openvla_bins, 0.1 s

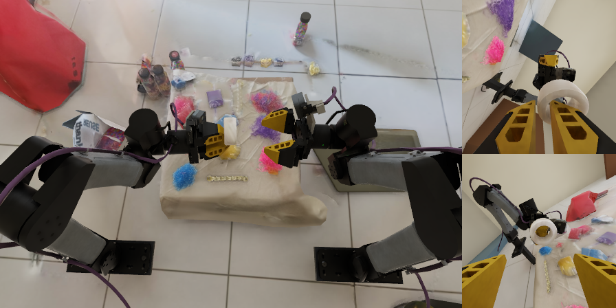R 84 -43 605, -100 -3 2, 3 -67 74, 93. L -14 -34 628, 99 -5 9, 2 -76 -65, 16. Camera 962, 0 -31 -95

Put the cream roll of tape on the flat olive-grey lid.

123 128 128 128 128 127 236 128 128 128 128 128 128 0
